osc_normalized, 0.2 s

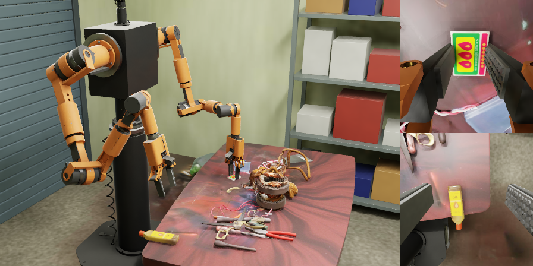R 370 -417 226, 25 -2 -97, -6 -100 0, 73. L 427 213 15, -1 0 -100, -88 48 1, 32. Camera 938 -1681 939, -32 88 -34, 94 34 0

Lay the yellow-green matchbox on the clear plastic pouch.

[0.000, 0.000, 0.000, 0.000, 0.000, 0.000, -1.00, -0.007, 0.006, 0.039, 0.000, 0.000, 0.000, 0.17]
